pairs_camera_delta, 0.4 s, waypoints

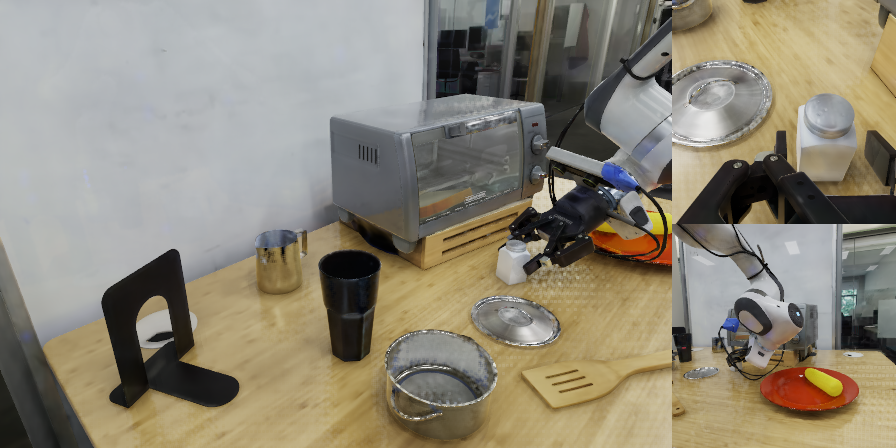R 301 59 739, -81 59 -4, -32 -38 87, 60. Camera 396, -2 -91 -41

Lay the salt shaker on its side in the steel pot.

position x=+2 y=-1 z=-3 rotation rx=-0.3 ry=-0.2 rz=+0.2 grip=+1
